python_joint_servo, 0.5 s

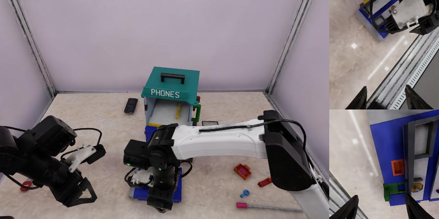R joints 71 130 107 -69 0 -3, 142 9 48, -1 -2 -100, 96 -27 -1, 75. L joints -50 53 46 -58 13 -9, 110 212 150, 9 -45 -89, -71 -65 26, 59. Camera -174 19 664, 76 -2 -65, -2 -100 0
right.servo_j([1.240, 2.261, 1.871, -1.200, 0.006, -0.058])
right.gripper.move(0.075)
left.servo_j([-0.867, 0.933, 0.803, -1.005, 0.226, -0.150])
left.gripper.move(0.059)

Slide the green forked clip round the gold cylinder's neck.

right.servo_j([1.228, 2.242, 1.872, -1.195, 0.010, -0.080])
right.gripper.move(0.076)
left.gripper.move(0.060)
